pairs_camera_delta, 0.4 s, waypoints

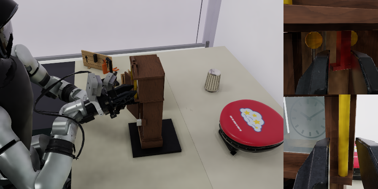R -28 -12 692, 91 -40 9, 33 59 -73, 21. L -2 6 776, 92 -10 -39, -25 61 -75, 16. Camera 679, -1 -78 -63

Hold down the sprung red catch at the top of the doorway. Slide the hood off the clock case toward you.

R: position x=+0 y=+4 z=+1 rotation rx=-0.5 ry=+0.2 rz=+0.8 grip=-11 | L: position x=+0 y=+3 z=+2 rotation rx=+0.4 ry=-0.3 rz=+1.1 grip=-1
